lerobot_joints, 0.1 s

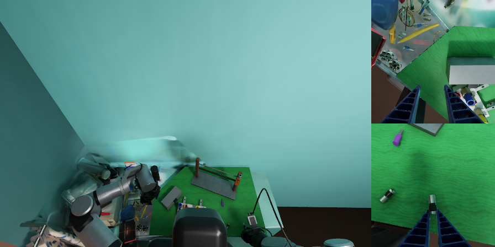R joints -39 -111 95 -147 25 35 21, 234 -320 113, 60 15 -79, 21 -98 -3, 13. L joints -81 76 -63 -114 95 88 -21, 339 217 222, 2 3 -100, 78 -63 0, 39. Camera -65 0 1267, 71 3 -71, 2 -100 -2
{"right_j1.pos": -38.6, "right_j2.pos": -111.4, "right_j3.pos": 95.4, "right_j4.pos": -146.9, "right_j5.pos": 24.9, "right_j6.pos": 34.9, "right_j7.pos": 20.6, "right_grip.pos": 12, "left_j1.pos": -80.5, "left_j2.pos": 75.8, "left_j3.pos": -63.3, "left_j4.pos": -114.0, "left_j5.pos": 95.3, "left_j6.pos": 87.9, "left_j7.pos": -20.9, "left_grip.pos": 38}

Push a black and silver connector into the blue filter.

{"right_j1.pos": -41.9, "right_j2.pos": -116.4, "right_j3.pos": 85.8, "right_j4.pos": -147.0, "right_j5.pos": -0.7, "right_j6.pos": 24.1, "right_j7.pos": 5.5, "right_grip.pos": 0, "left_j1.pos": -80.5, "left_j2.pos": 75.8, "left_j3.pos": -63.3, "left_j4.pos": -114.1, "left_j5.pos": 95.3, "left_j6.pos": 87.8, "left_j7.pos": -20.9, "left_grip.pos": 38}
